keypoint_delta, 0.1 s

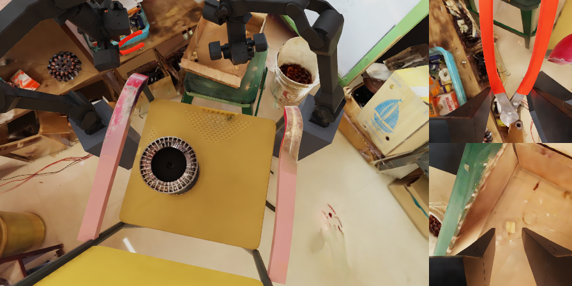R 88 786 497, 14 98 -16, -99 12 -13, 26. L -274 624 444, 15 97 18, 16 15 -98, 36. Camera 903, 0 97 25, 100 0 0

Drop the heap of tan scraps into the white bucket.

R498523500497500502505499503 L500500500494495534506506465
